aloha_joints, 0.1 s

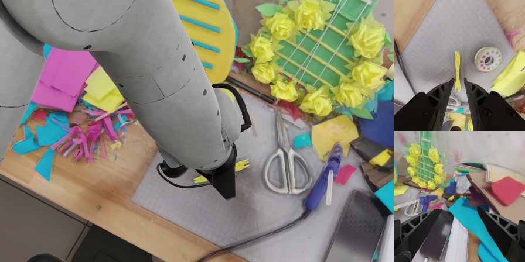R joints -119 -78 124 -134 -5 48 51, 358 -303 163, 77 21 -60, 28 -96 2, 82. L joints 151 97 -110 -113 29 0 -9, 328 36 44, 15 -14 -98, 68 73 0, 28. Camera 114 -21 811, 31 16 -94, 45 -89 0
[2.628, 1.690, -1.919, -1.973, 0.505, -0.008, -0.148, 0.34, -2.084, -1.363, 2.167, -2.331, -0.085, 0.840, 0.893, 1.00]

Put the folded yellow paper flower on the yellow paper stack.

[2.644, 1.693, -1.912, -1.967, 0.524, 0.002, -0.147, 0.34, -2.084, -1.363, 2.167, -2.331, -0.085, 0.840, 0.893, 1.00]
